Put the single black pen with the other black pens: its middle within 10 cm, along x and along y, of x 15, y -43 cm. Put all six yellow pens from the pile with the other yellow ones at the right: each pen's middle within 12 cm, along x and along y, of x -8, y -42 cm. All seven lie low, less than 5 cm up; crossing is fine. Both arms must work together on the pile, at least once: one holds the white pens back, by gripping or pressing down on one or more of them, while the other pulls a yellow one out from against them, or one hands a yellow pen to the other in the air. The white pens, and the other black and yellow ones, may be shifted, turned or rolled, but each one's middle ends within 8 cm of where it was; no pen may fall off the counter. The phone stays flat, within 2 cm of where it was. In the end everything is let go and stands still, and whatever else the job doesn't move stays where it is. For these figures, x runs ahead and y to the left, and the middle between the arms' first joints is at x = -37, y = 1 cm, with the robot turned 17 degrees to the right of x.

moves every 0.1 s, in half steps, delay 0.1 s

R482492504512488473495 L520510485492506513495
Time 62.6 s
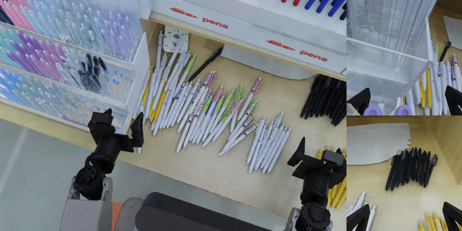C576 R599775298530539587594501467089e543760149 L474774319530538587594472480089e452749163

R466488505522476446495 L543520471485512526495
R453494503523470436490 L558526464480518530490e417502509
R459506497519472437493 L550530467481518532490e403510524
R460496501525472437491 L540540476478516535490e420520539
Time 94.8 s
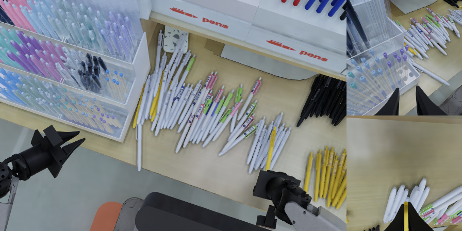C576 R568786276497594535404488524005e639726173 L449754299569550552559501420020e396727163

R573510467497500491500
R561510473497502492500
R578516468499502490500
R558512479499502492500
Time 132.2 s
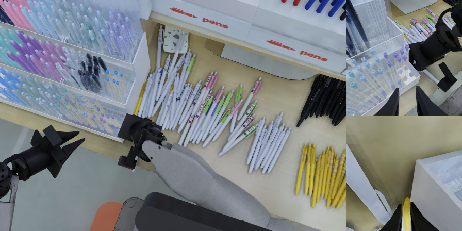C576 R476797317473587542412460526011e572764224 L449754299569550552560500420020e404733162

hold
R500504500
R500506500
R500506500500500500495
R500504500500500500495
R502504499499502498495
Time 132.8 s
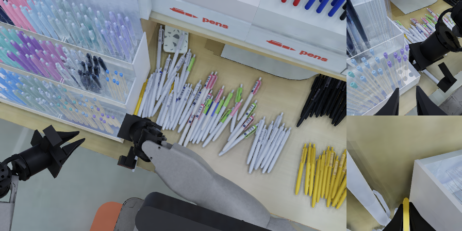C576 R475797317472586542412459525007e572764224 L449754299569550552560500420020e404733162

R502504499499502498495
R504504499499502498495
R505488484499500498505
R506470468
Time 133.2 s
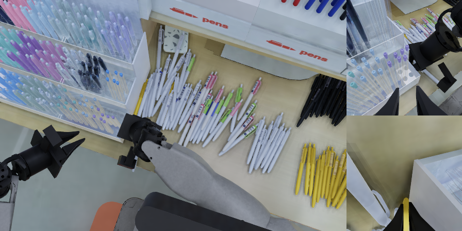C576 R475796317473586543412460525004e573764224 L449754299569550552560500420020e404733162

R511442458498500501505
R518424460498502501505
R514446479
R500500500500500500500
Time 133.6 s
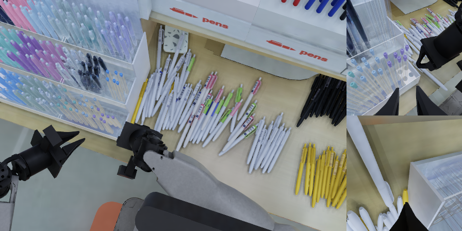C576 R477786309473587542412461525000e575765222 L449754299569550552560500420020e404733162

R500500500
R506490500
R500480500
R500488500
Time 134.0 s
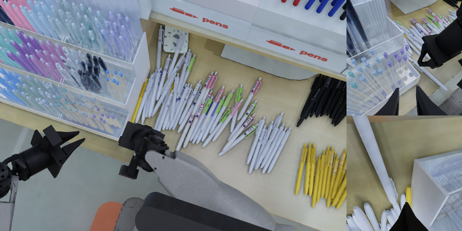C576 R478788309474588541411462526000e575765222 L449754299569550552560500420020e404733162

R500490500
R500492500
R496500514496496499514
R492512526489492499510
R490520533487494498507
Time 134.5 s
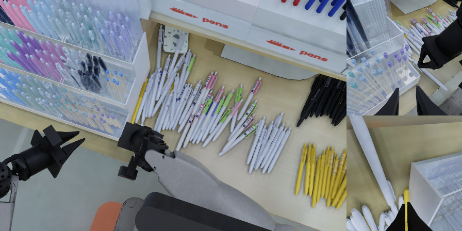C576 R476790309472589535411462525010e574764223 L449754299569550552560500420020e404733162

R496516539491496497500
R493514523495496497500
R494514513
R497508505
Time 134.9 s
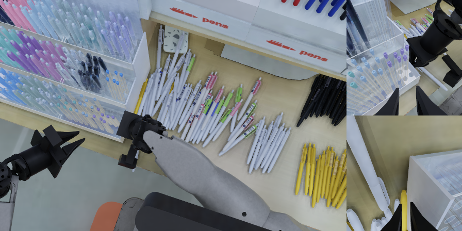C576 R475793315473591531410465525010e571763228 L449754299569550552560500420020e404733162

hold
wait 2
R497506497
R498514494
R499518496
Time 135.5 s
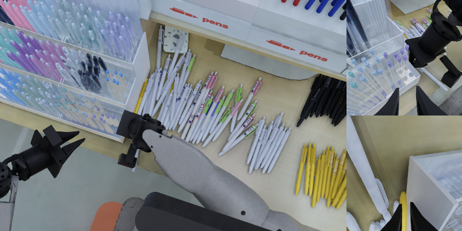C576 R475794315473591531410465525010e570763228 L449754299569550552560500420020e404733162

R501520497
R499522498
R499522496
R499516498
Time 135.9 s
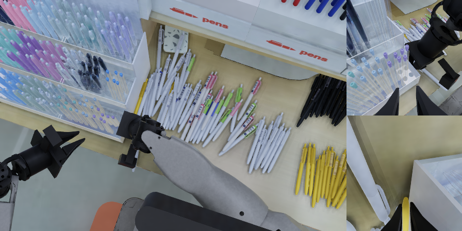C576 R475797316474591532410465525010e570764228 L449754299569550552560500420020e404733162

R499508496
R499504498
R499504498
R499504496
R497504497
R497504499
R497502497
hold
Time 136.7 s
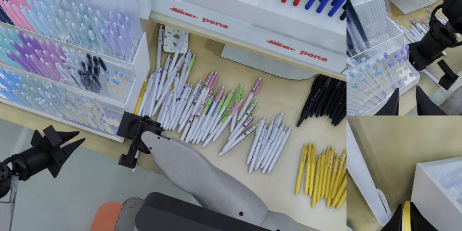C576 R475797316474591532410465525010e570764228 L449754299569550552560500420020e404733162

hold
hold
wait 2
R499502498498500501495
R499502498498500501495
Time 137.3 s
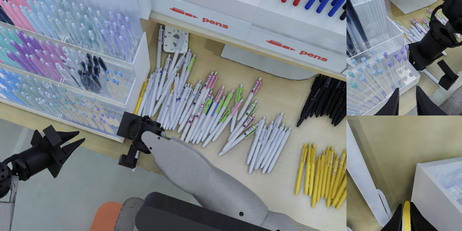C576 R475797316473591532410464524007e570764227 L449754299569550552560500420020e404733162

R502502499499500498495
R502502499499502498495
R504502499499502498495
R504486482499500498505
R504468467
R509442463500500500505
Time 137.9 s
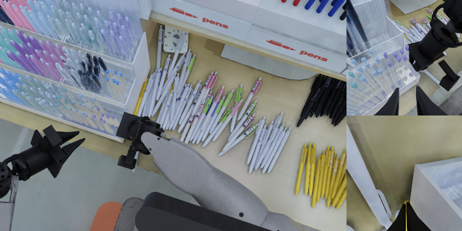C576 R474795312472591531410464525000e571764226 L449754299569550552560500420020e404733162

R523422473
R521442493
R500500500500500500500
R500500500500500500500
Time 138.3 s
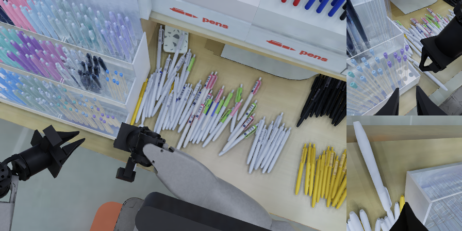C576 R475788306472591530410464524000e572765224 L449754299569550552560500420020e404733162

R505490503
R506478506
R508488510
R508490510
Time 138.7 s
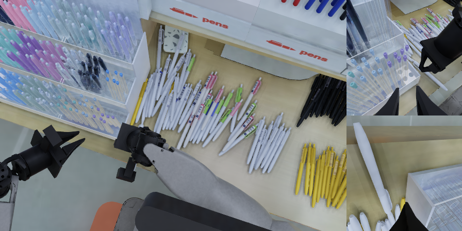C576 R474788305471591529410464524000e572765224 L449754299569550552560500420020e404733162

R508492510
R515494537519512494500
R519498563534522489500
R516504566535524491500
R512512555529518492500
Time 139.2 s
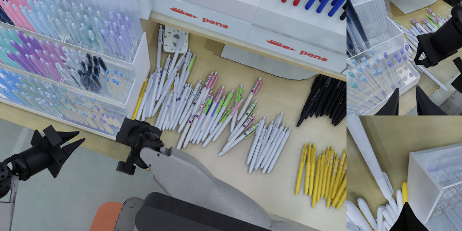C576 R477789314481586547411464529000e572765224 L449754299569550552560500420020e404733162

R504512543518510496500
R502516531506504498500
R500508519
R499498511
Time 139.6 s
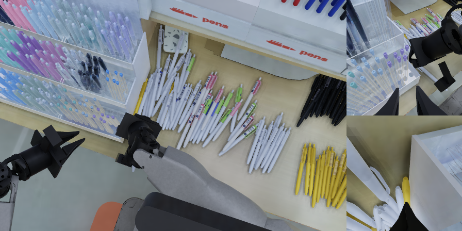C576 R478792320485583554411464530000e571764224 L449754299569550552560500420020e404733162

R500494506
R499494504
R499494504
R501496502
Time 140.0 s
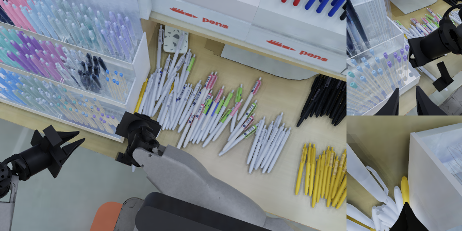C576 R478792320485583554412464530000e571764225 L449754299569550552560500420020e404733162

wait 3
R498508501
R493514498
R495516497
R497518499
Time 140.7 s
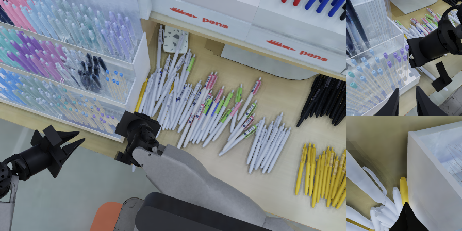C576 R477793321485582555412464530000e571764225 L449754299569550552560500420020e404733162

R499518498
R499518498
R499512498
R499506498
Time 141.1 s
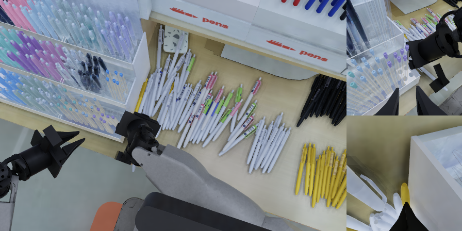C576 R477795321485582555412463530000e570764225 L449754299569550552560500420020e404733162

R495504478494498502500
R489504460489496504500
R482504447485494505500
R480502446486492503500
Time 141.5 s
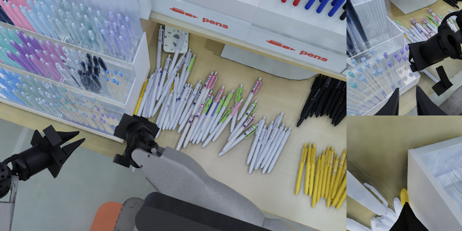C576 R475795316482585550412463531000e570765223 L449754299569550552560500420020e404733162

R482504447486492503500
R482504447487492504500
R484504444487494504500
R485506444486494503500
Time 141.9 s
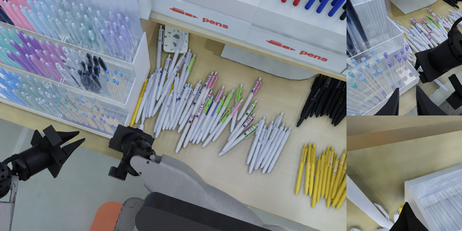C576 R471795307477588542412463530000e569766220 L449754299569550552560500420020e404733162

R490504463491496503500
R497502484
R501490496
R501478496
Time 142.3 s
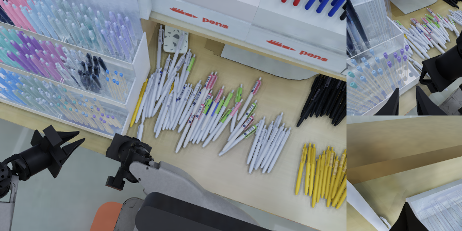C576 R470795302476589538412463530000e568767218 L449754299569550552560500420020e404733162

R494486489504500488515
R491502484509502476515
R487506487505502484511
R485500494
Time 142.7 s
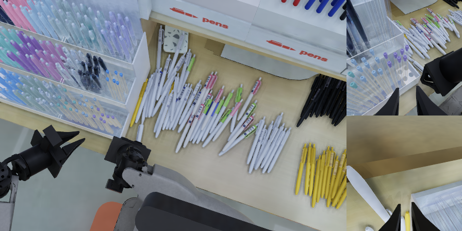C576 R469794299486590540409472530014e567767218 L449754299569550552560500420020e404733162

hold
R505504503
R504504501
R504504499
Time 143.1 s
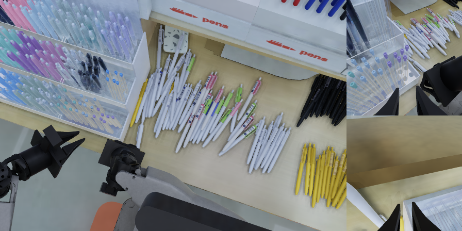C576 R468794298485590540409472530014e565767219 L449754299569550552560500420020e404733162

hold
hold
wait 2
R520480508503500503500
R539462516504500507500
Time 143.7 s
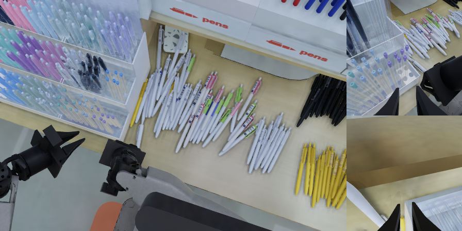C576 R469794299485590540409471530014e567767218 L449754299569550552560500420020e404733162

R551468546511502520512
R554482573516502530512
R546506563510502518508
R538518544503500503500
